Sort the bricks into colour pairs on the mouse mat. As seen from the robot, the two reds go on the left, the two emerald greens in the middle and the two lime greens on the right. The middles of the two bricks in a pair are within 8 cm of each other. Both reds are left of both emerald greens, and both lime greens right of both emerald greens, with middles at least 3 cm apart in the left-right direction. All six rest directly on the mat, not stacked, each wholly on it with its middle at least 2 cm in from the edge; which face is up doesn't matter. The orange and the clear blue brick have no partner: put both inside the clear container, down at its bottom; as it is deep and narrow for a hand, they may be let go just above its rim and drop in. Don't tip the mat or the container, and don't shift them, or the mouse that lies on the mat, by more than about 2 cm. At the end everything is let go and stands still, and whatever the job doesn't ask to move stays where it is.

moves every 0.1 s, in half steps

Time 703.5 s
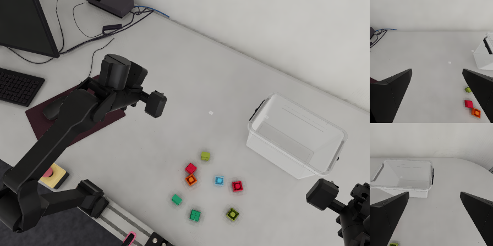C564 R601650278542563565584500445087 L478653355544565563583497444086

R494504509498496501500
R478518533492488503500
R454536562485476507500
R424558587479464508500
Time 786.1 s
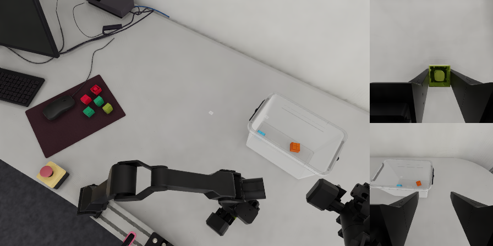C564 R601650278542563565584500446053 L544719274527594477436500423027

L497500533500486500490
L492500566499470503490
L485500601499454506490
L473500632500442507490
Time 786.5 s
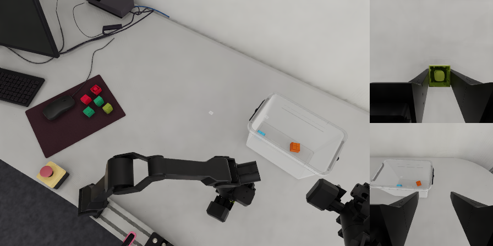C564 R601650278542563565584500446053 L542719289529594483455498411027

L458500653500430507490
L438500670500418507490
L417500681500410507490
L394500686499402506490
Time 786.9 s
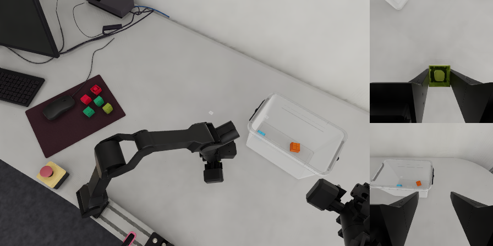C564 R601650278542563565584500446053 L529719323529596500511497401027

L369500680499396506490
L345500671500392504490
L326500655499388503490
L311498636501388502490
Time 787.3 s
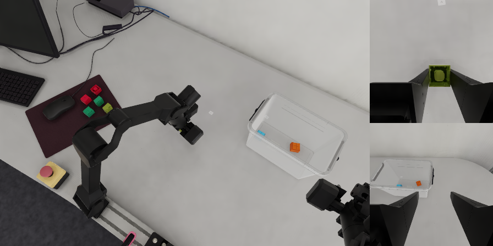C564 R601650278542563565584500446053 L497719356518597519577498436027

L298498611503388501490
L294498585504390500490
L296500558504394500490
L303498535504398500490
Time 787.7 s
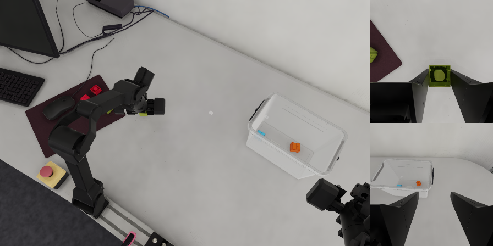C564 R601650278542563565584500446053 L457718372498596528600500507027

L315498513507406500490
L333498496507414500490
L356498484507424500490
L379498479507434500490
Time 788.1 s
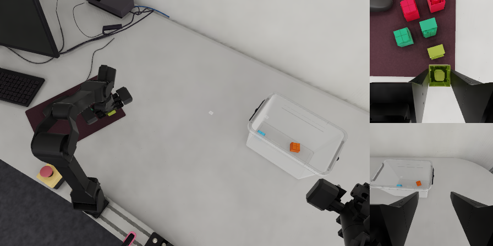C564 R601650278542563565584500446053 L425718371482595526579498561027

L404500477506446501490
L431500479504462502490
L461500486503478501490
L484500493500492500490
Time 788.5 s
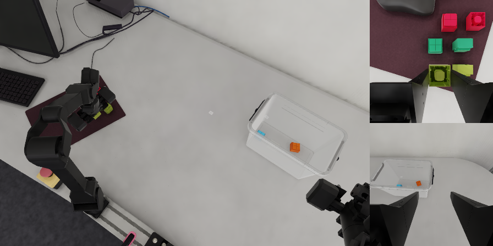C564 R601650278542563565584500446053 L413718368475594524563497578027

hold
hold
hold
hold
L502512499
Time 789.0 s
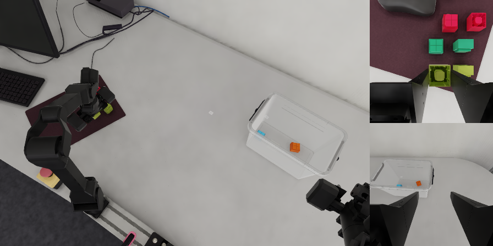C564 R601650278542563565584500446053 L413718368475594523563497578027

L500524500
L501530502
L500532500
L500532500
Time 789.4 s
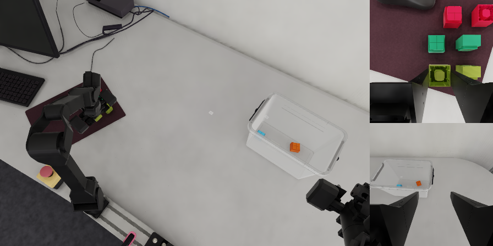C564 R601650278542563565584500446053 L413724368475594523563497578027

L500530500
L501526502
L501518502
L500508500500500500522
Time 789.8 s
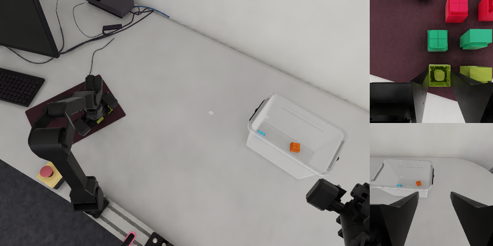C564 R601650278542563565584500446053 L413728368475594523563497578029

L500502500500500500522
L500500500500500500517
L500498500
L500486500
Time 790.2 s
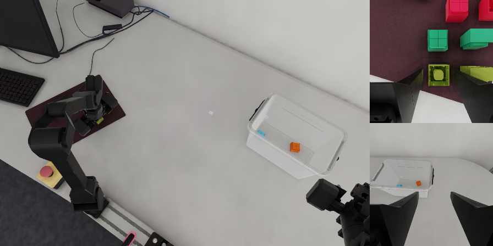C564 R601650278542563565584500446053 L413728368475594523563498578048

L500474500
L500478500
L500480500500500500506
L500476500500500500506
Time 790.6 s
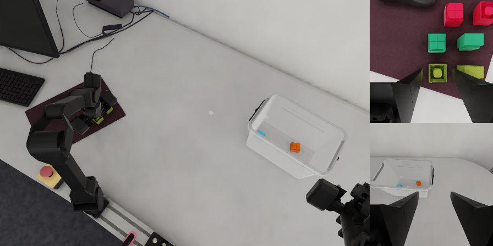C564 R601650278542563565584500446053 L413724368475594523563498578052

L500470500
L499470498
L499472498
L500484500
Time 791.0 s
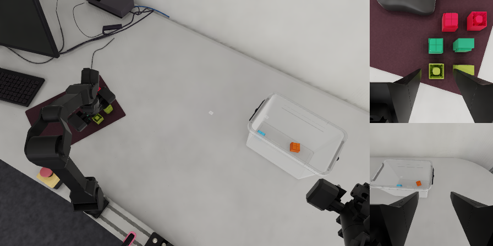C564 R601650278542563565584500446053 L413718368475594523563497578054

L500496500
hold
hold
L505490504
L516466511
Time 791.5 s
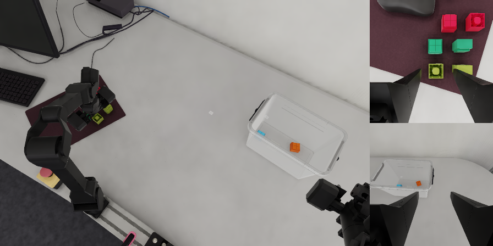C564 R601650278542563565584500446053 L413717368475594523563498578054

L529438520499500498500
L539418521498500497500
L540412515497500495500
L537422507
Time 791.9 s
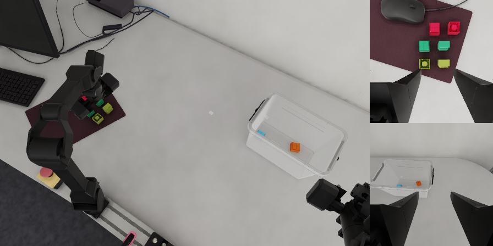C564 R601650278542563565584500446053 L421701372477595522563497577054

L525446503
L509478499
L502494499
hold
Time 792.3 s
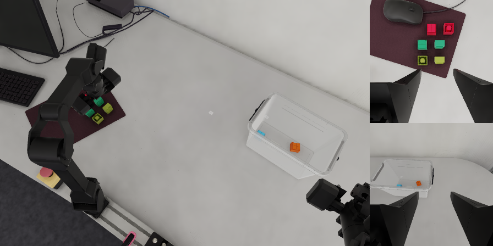C564 R601650278542563565584500446053 L423697372478595522563497578054

hold
hold
hold
hold
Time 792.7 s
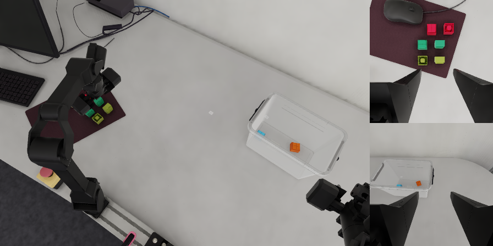C564 R601650278542563565584500446053 L423696372477595522563497578054

hold
hold
hold
hold
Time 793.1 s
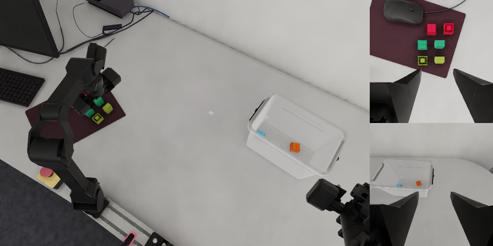C564 R601650278542563565584500446053 L423696372477595522563497578054

hold
hold
hold
hold
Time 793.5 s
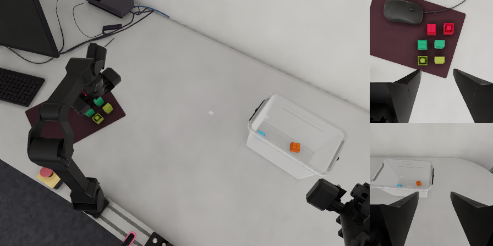C564 R601650278542563565584500446053 L423696372477595522563497578054

done
